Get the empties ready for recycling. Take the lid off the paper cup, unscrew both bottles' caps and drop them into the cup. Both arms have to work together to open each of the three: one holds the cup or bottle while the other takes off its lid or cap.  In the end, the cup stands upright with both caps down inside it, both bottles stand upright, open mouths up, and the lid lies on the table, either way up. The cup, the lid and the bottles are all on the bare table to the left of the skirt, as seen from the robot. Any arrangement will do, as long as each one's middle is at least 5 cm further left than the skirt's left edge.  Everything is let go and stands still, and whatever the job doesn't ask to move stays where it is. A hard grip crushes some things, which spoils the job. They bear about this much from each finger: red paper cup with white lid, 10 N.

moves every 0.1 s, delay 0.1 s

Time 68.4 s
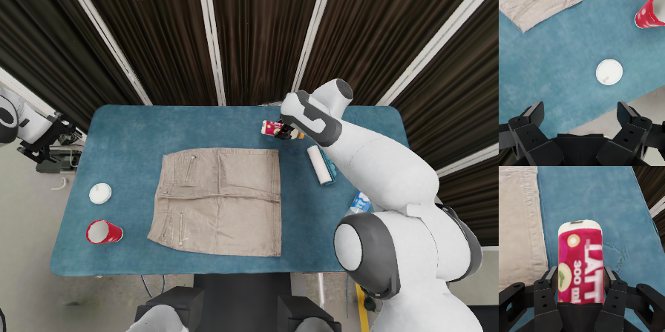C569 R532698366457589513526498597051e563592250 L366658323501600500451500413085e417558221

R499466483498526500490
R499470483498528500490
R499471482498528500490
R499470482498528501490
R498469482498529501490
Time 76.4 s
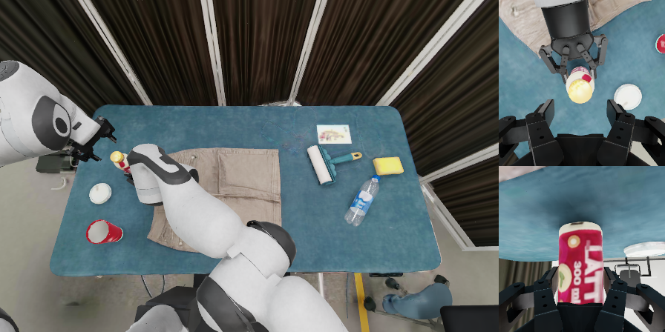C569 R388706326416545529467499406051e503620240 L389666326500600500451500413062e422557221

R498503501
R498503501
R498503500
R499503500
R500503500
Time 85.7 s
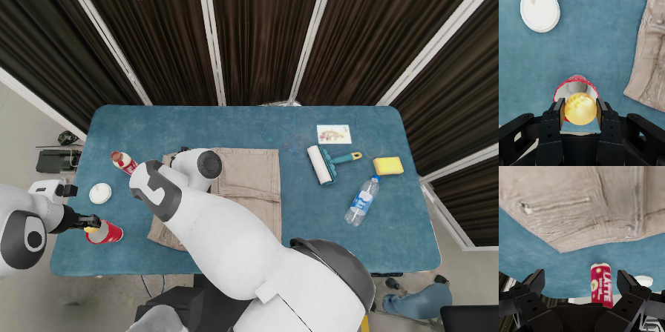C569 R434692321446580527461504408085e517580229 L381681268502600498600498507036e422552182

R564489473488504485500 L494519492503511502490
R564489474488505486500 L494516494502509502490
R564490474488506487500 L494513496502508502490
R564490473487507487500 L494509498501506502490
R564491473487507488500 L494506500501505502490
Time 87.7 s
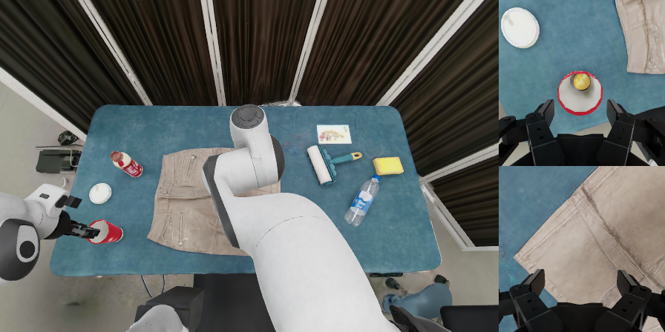C569 R510684317508600500429506430085e529564215 L380678266501600499594499466062e422553175

R556491472487515497500 L495471505501530501500
R555491473487515497500 L494472507501530501500
R553491474487516498500 L493473509501530501500
R552491474487516498500 L492474511501530501500
R552492475487516499500 L491475512501530501500
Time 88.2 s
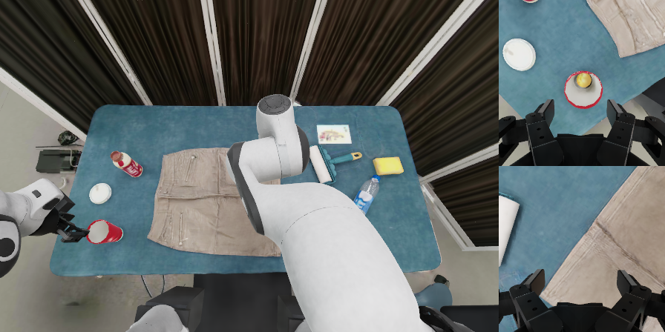C569 R531682314514598488417505445085e534563217 L379668268501600500575499433062e420554169

R552492475487517499500 L490476513501530501500
R552494476487517500500 L489477514501531502500
R551495477487518500500 L488478516501531502500
R550496478487518500500 L488478517500530502500
R549497478488519501500 L487480518500530502500
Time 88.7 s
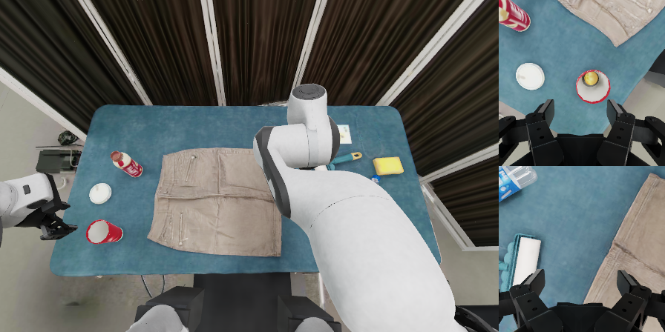C569 R550678312514596477408505462085e537563219 L377660273501600500547500412062e417555169

R547498479488519502500 L486481519500530502500
R545498479488520503500 L485483520500530502500
R543499479489521504500 L484484520499530502500
R542500480489522505500e517507516 L484485521499530502500
R541501480490522506500 L484485522499530502500
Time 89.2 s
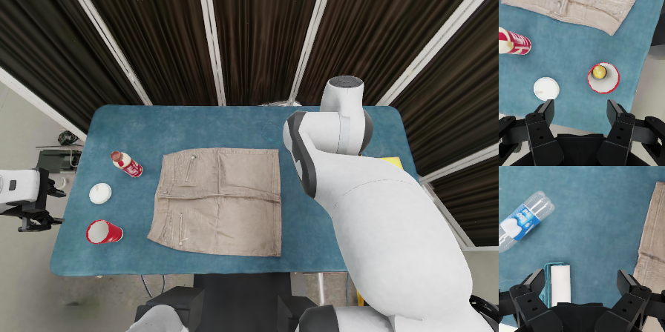C569 R570677310512594468402507483085e541565224 L374654279501600501514501401062e414555172

R540503480490523507500 L484485523499530502500
R539504480491523508500 L485485524499530501500
R537506480492523508500 L486485524499529501500
R537508481493524508500 L487485524499529501500
R536510481493524508500 L487485524499529501500
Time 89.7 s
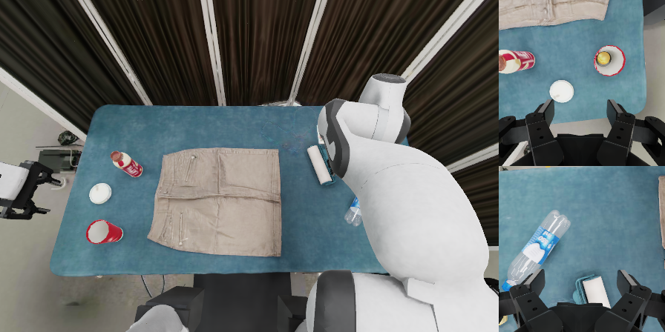C569 R588677308503592462401506508085e546569231 L370649285500600501479501402062e412554177

R536512481493525509500 L488485524499528500500
R534516481494525509500 L489487520499523500500
R534519482495525509500 L490490517500518501500
R530522482496525509500 L493493512500512501500
R525522483496524509500 L495496508500508500500
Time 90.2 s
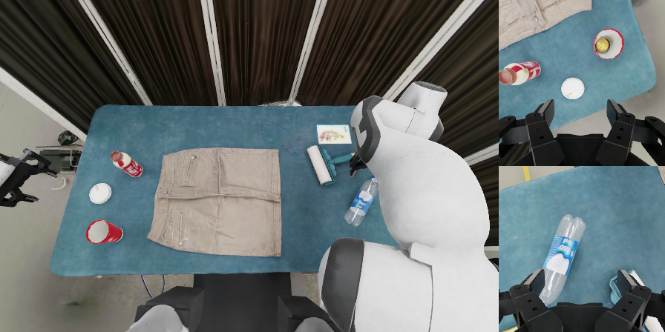C569 R605683305491591461406506535085e552575238 L367645291500600500455500411062e412553182

R516518485497520509500 L497497506500505500500
R510516486497516509500 L497498505500503500500
R505513488498513509500 L498498505
R502511489498512509500 L498498505
R500509489499511509500 L498498505
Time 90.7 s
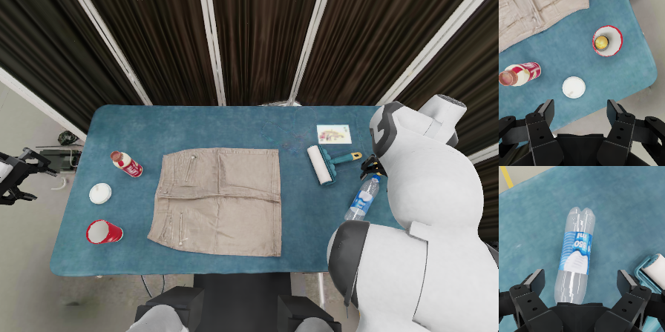C569 R614690303484591462413506550085e556580243 L367645291500600500453500412062e412553183

R499508489499510509500 L498498505
R497505489499508509500 L498498505
R496505490500507509500 L498498505
R496505490500506509500 L498499504
R496506490500506509500 L499499502
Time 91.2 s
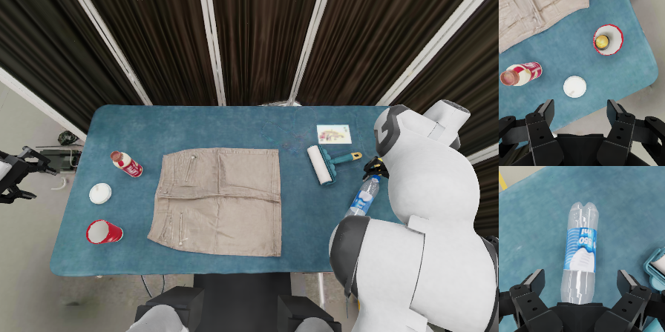C569 R617693302482591462416506554085e558582244 L366645292500600500452500412062e412553184

R496505490500506508500
R495504491500505508500
R493502492500505508500
R492501493501505508500
R492500493501505509500
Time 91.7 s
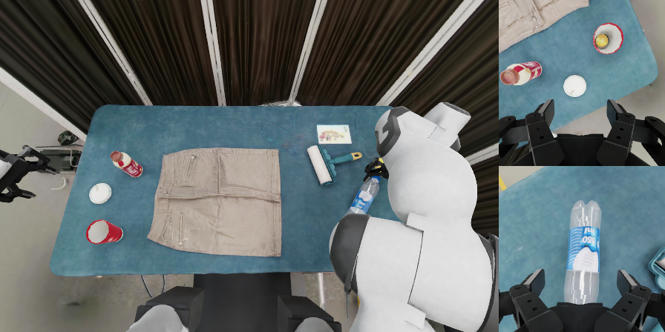C569 R618694301482590461417507555085e558583245 L366645292500600500451500413062e413553185

R492500493501505509500
R492500493501504509500
R492500492501504508500
R491500492501504508500
R491500492501504509500
R491500492501504509500
R491500492501504509500
R491500492501504509500
R491500492501504509500
R492500492500503508500
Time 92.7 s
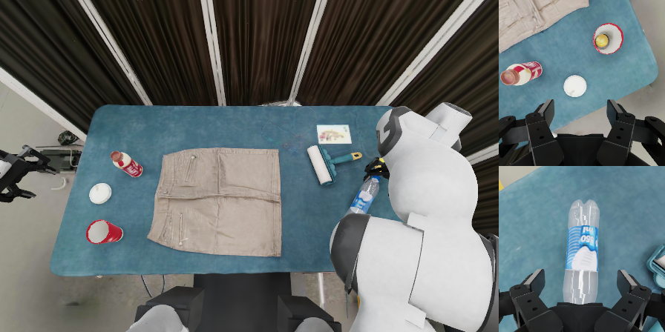C569 R617694301479590463418504557085e559583245 L366645292500600500451500413062e413553185

R494500493500502506500
R495499496500500504500
R494498498
R494498498
R494498498
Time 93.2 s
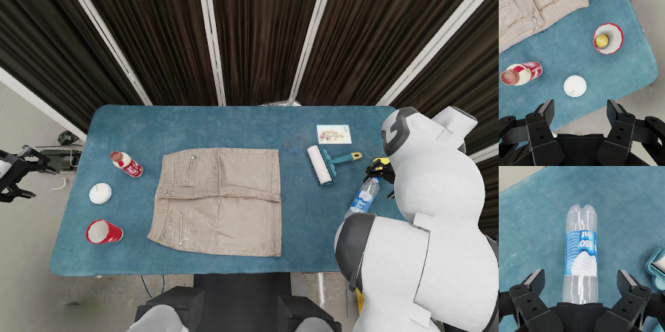C569 R617695300475589463419502559085e560583245 L366645292500600500451500413062e413553185

R495498498
R496498498
R496498498
R496498498
R496498498
R496498498
R496498499
R497498499
R497498499
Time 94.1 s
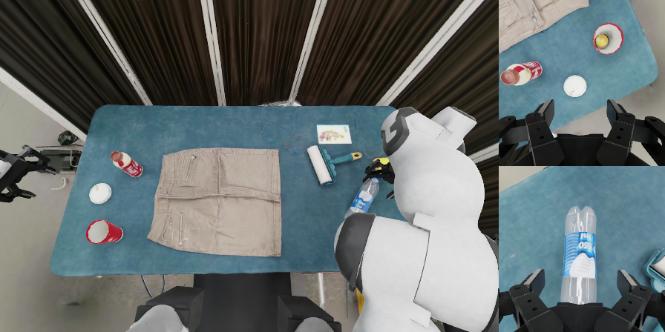C569 R616695300474589463419501558085e560583245 L366645292500600500451500413062e413553185

R498498499
R498498499
R498501498
R497505496
R495515491501501500500
R494524486
R494533484501502499500
R494536484
R496530488
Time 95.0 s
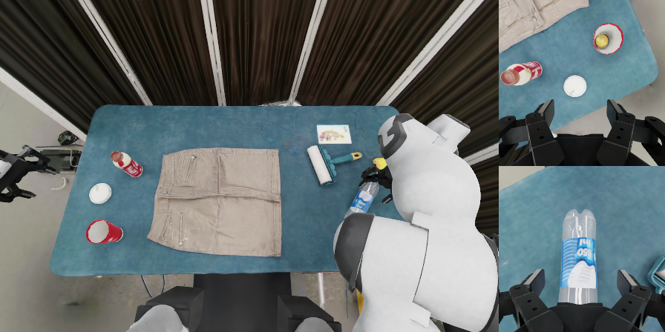C569 R613701296471588462420499560085e560583245 L366645292500600500451500413062e413553185

R497527491
R498523493502500497500
R499521495502499497500
R500518495501499497500
R500517496501499497500
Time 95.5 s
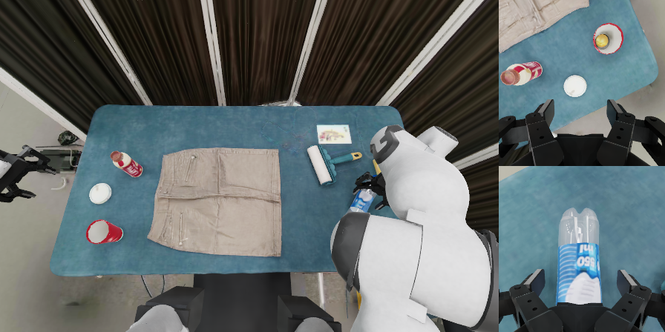C569 R611708292470588463420499560085e559584246 L366644292500600500451500413062e413553185

R500516497501499497500
R501516497502499497500
R501516497502499497500
R502513497501499497500
R502512498501499496500
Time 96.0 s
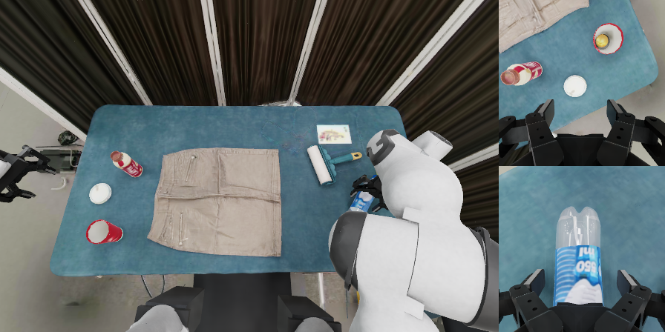C569 R610712291470588463420498560085e559585247 L366644292500600500451500413062e413553185

R502512498501499496500
R503510499502499496500
R503509499501499497500
R503508500501499497500
R503507500501499497500
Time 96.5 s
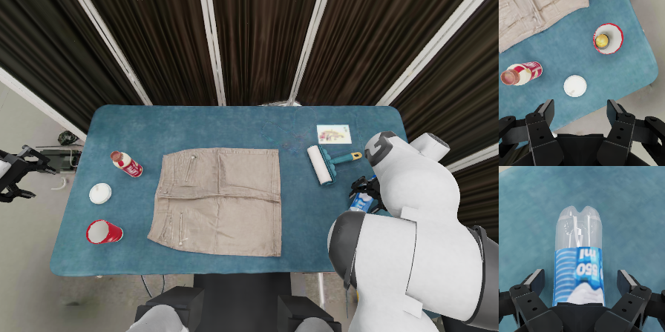C569 R610713290470588463420499560085e559586247 L366644292500600500451500413062e413553185

R503507500501500497460
R503506501501500497460
R504506500501499497460
R504506500501499497460
R504506500501499497460
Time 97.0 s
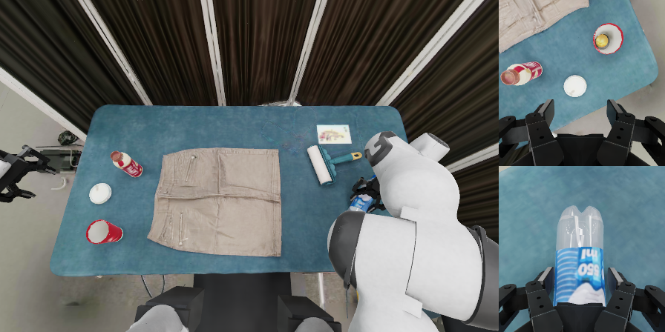C569 R610713291470588463420498560057e559586247 L366644292500600500451500413062e413553185

R504507500501499497460
R504507500501499497460
R504507500501499497460
R504507500501499497490
R504507500501499497490
R504507500501499497490
R504507500501499497490
R504507500501499497490
R504507500501499497490
R504507500501499497490
R504507500501499497490
R504507500501499497490
R504507500501499497490
R504507500501499497490
R504507500501499497490
R504498500501499497490
R504490500501499497490
R504475500501499497490
R503461499501498497490
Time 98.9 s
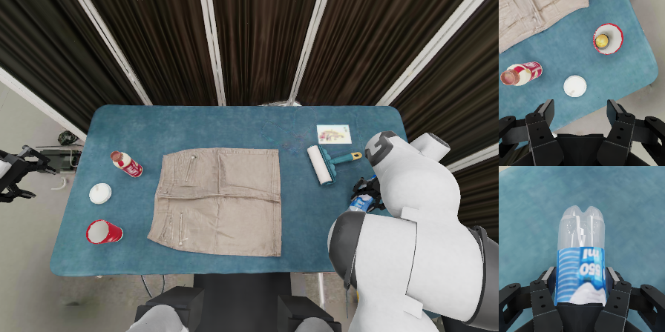C569 R610712291470588463420498560057e559584246 L366645292500600500451500413062e413553185

R502453498500497497490
R500446495500493497490
R499444493499490497490
R497451492499489498490
R494452491499484498490
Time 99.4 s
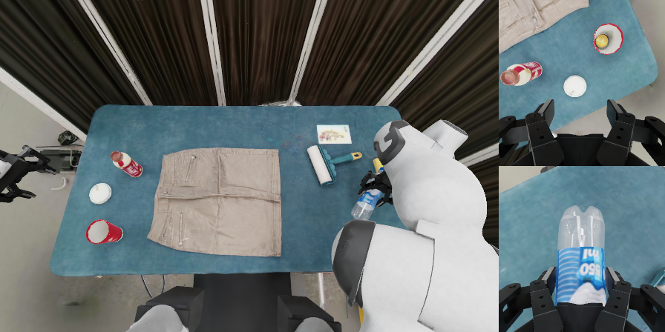C569 R611695293474589463416498554057e557577240 L366645292500600500451500413062e413553185

R491453490499480498490
R492463490499482498490
R485464490500481498490
R480464489500479498490
R484471488500483498490
